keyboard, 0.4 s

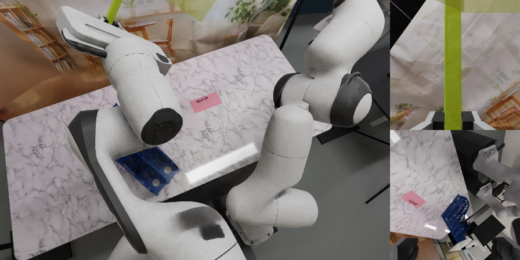R 426 550 518, -72 57 -41, 6 -53 -84, 70. L -180 320 358, -46 11 88, 65 72 25, 14. Camera 986, 0 93 35, 100 0 0

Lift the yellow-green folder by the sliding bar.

R> x1 L> a9 f43 w13 i1 q2 j7 x14
